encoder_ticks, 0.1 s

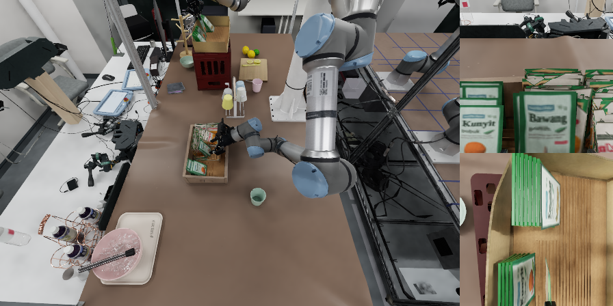R joints 79 -33 81 -156 136 85, 634 -414 438, -34 0 -94, -94 0 34, 1. L joints -29 -86 -103 -141 -60 -68, 520 437 102, 79 2 -62, 1 -100 -1, 79. Camera 382 1113 1013, 2 -57 -82, -100 -3 -1
2946,1674,2974,278,3590,3017,1,1719,1064,881,446,1363,1273,79

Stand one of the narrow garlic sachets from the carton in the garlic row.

2938,1662,2975,295,3592,3028,0,1710,1047,905,436,1355,1279,79
